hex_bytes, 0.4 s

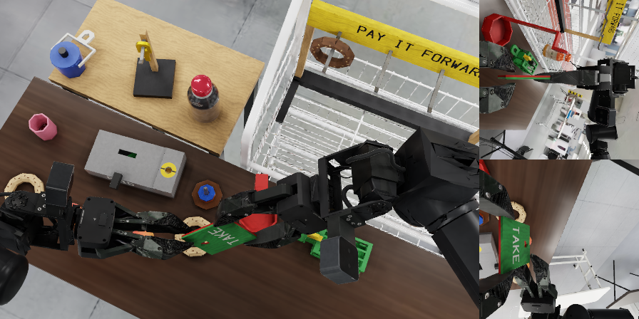R -17 807 124, -77 61 -21, -64 -72 28, 72. L -84 824 120, 98 18 -8, -2 -34 -94, 17. Camera 985, 0 96 29, 100 0 0

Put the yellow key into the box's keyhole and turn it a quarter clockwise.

8067FB75C8028067FF61780180875F7FA808808CB6
